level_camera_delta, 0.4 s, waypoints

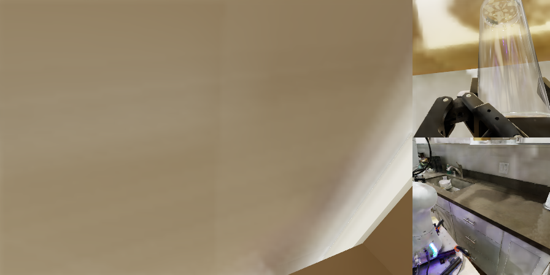R 268 407 1098, 71 70 4, -6 1 100, 72. Camera 997, 0 58 82, 100 0 0

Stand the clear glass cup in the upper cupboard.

R510513500501500504460
